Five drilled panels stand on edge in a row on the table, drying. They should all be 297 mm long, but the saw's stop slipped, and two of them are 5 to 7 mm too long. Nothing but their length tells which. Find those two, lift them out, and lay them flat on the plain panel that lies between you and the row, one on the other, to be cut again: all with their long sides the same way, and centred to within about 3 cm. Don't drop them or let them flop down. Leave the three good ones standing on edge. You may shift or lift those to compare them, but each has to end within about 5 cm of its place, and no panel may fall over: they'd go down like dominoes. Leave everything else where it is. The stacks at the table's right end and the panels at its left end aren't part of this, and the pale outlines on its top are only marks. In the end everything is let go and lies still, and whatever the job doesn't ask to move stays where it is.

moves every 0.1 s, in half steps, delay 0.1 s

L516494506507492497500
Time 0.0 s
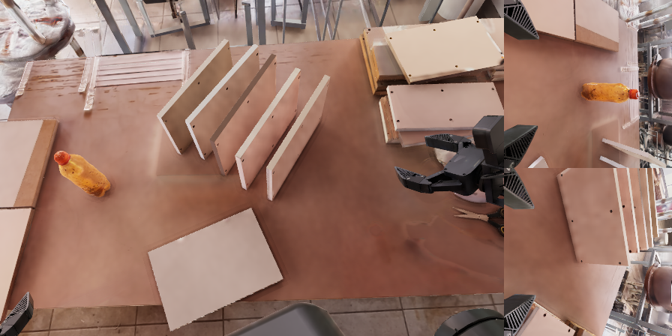C564 R575671338446560559574501567103e608644218 L366673267502560580600501497104e437666185

L529486510513484494500
L563472530523476489500e569500469
L587462547531472485500e568484410
L606472556521486483500
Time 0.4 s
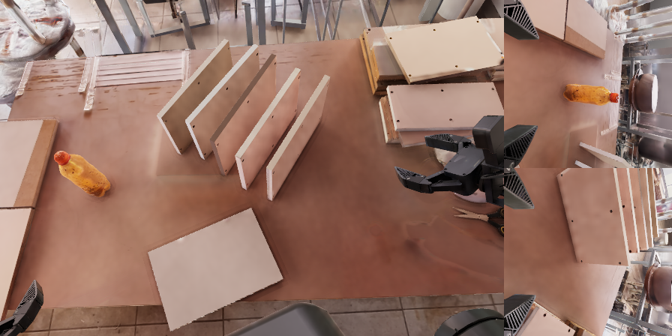C564 R575671338446560559574501567103e608644218 L373667272493547588599495511104e446666183

L608476564517494485500
L602470584513508489500e500494482
L594476586507516492500
L588464602507524497500
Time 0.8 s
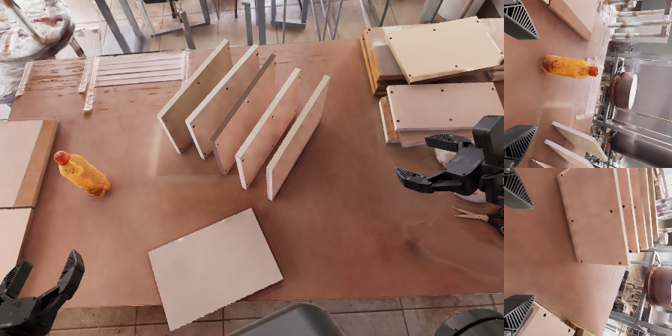C564 R575671338446560559574501567103e608644218 L393662287495538592598484512104e449664174

L587462607504528500500
L579462611500534504500e393502573
L578462611496538506500e378490589
L567464608490540511500
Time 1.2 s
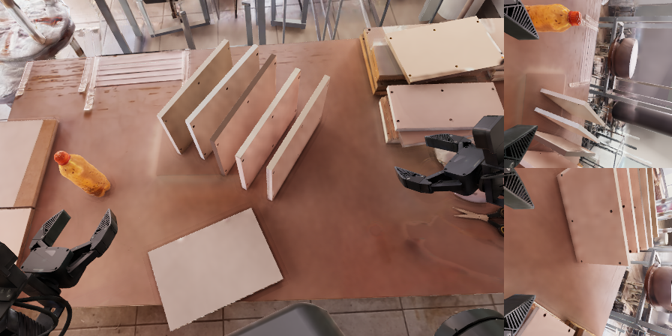C564 R575671338446560559574501567103e608644218 L411656308515538591598482491104e436665187

L570460610489544514500
L565456604486544518500
L558460594483544519500
L551458584481542520500
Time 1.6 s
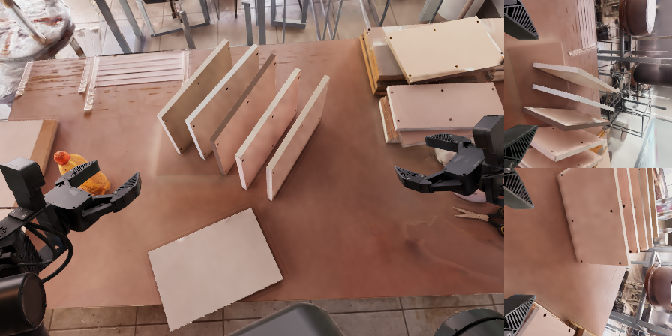C564 R575671338446560559574501567103e608644218 L426652327538549578592487463104e413655211

L544462574477538522500
L541462562476534525500
L535462554474532525500
L531462543473530526500
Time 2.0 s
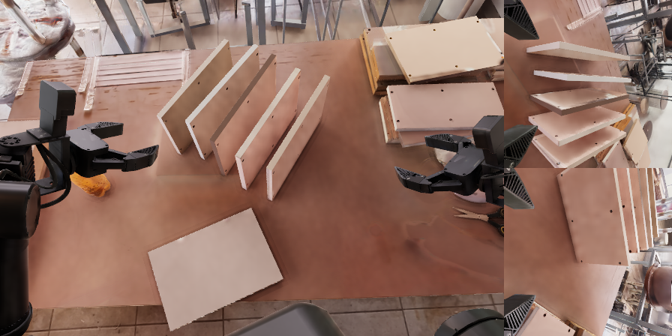C564 R575671338446560559574501567103e608644218 L438648340549568554580489441104e400632235

L529462537472526529500
L526462527472522529500
L524464517472518529500
L515470513480512523500
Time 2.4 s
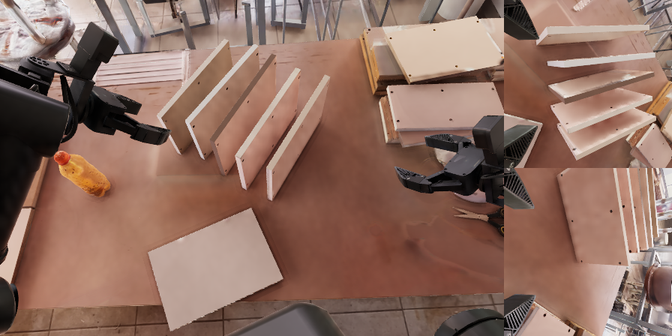C564 R575671338446560559574501567103e608644218 L444644344544586527570487430104e402606253

L511476508486508518500
L503488505494502510500
L500494504
hold
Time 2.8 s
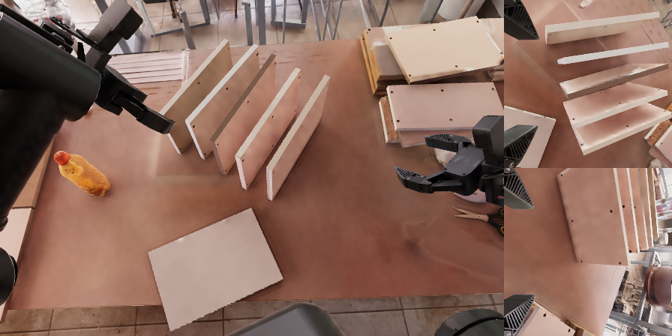C564 R575671338446560559574501567103e608644218 L447641345537591518567487427104e409594260

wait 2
L513508514505496497494
L531516527511492495494
L565530542517490490483
L582540556523486487486
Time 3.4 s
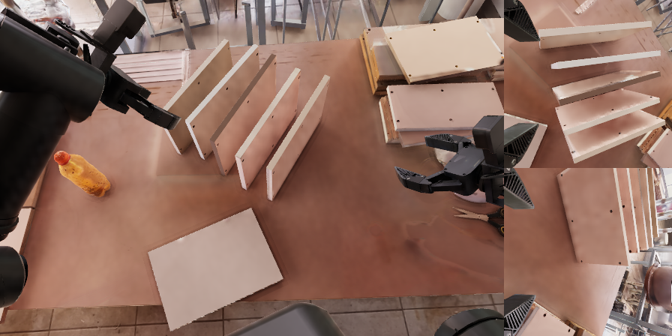C564 R575671338446560559574501567103e608644218 L449642350536590526571491430099e412598261

L594546557524484484478
L597548554523484483484
L598548553521486483478
L597548554523486483485e572580492
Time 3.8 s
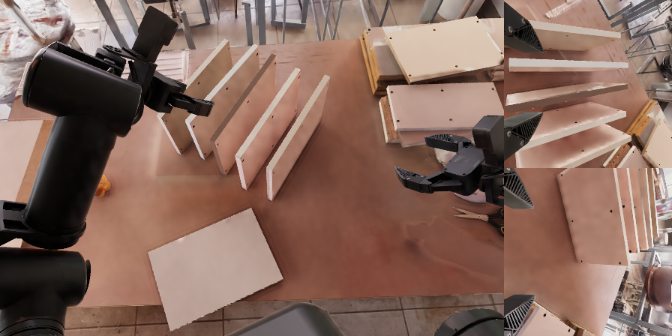C564 R575671338446560559574501567103e608644218 L464649364537580547579499439075e423615263

L591546552521486483480e563568488
L578542547520486486486
L563534534515490489487
L540528523507492492492
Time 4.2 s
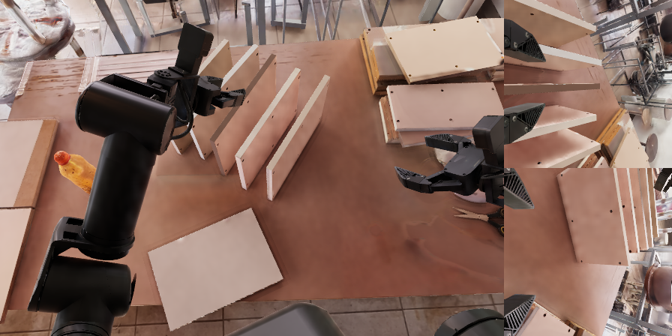C564 R575671338446560559574501567103e608644218 L480656375539567563585500448055e434627261

L517516512503496496495
L505506502
hold
hold
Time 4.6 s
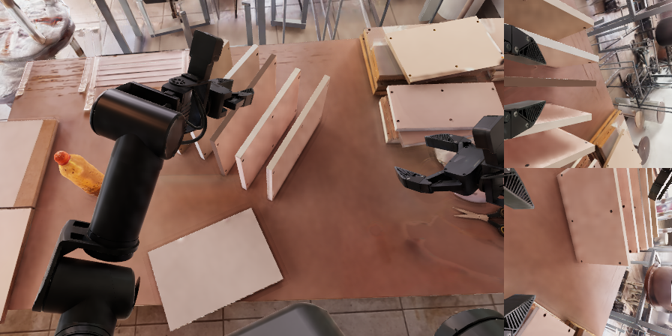C564 R575671338446560559574501567103e608644218 L484659378539565566587499450049e435628261

hold
L502520508
L504540513
L505556511
L507556510
L504548509
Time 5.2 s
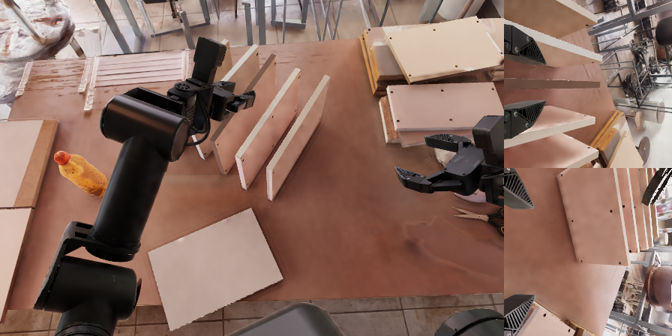C564 R575671338446560559574501567103e608644218 L485666380539564566586499450049e435628261

L503536507
L503520505501502502483
L499510503501502502483
L498504501500500500460
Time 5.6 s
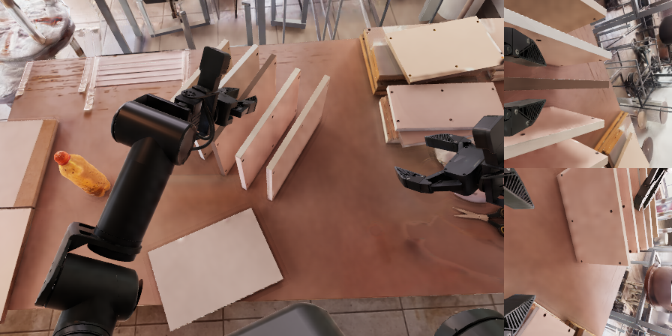C564 R575671338446560559574501567103e608644218 L486672381539564566586500449041e435628261

L498502501500500500464e492492502
L500500500500500500475e492492502
L496502502501500502486
L496502502500500500486
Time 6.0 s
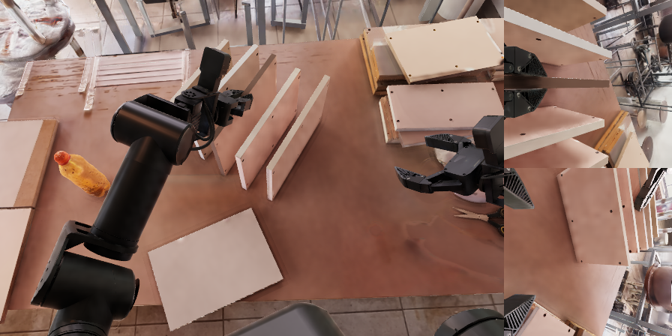C564 R575671338446560559574501567103e608644218 L486672382539564566586500449015e434627261

L498502501500500500486
hold
hold
hold
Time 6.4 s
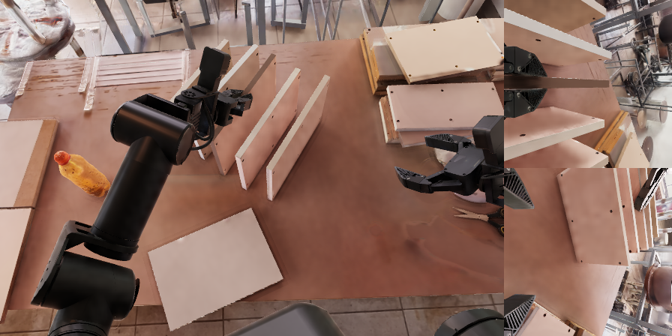C564 R575671338446560559574501567103e608644218 L486672382539564566586500449015e434627261

hold
L492478488
L483456475
L464442444
L450430419505502497490
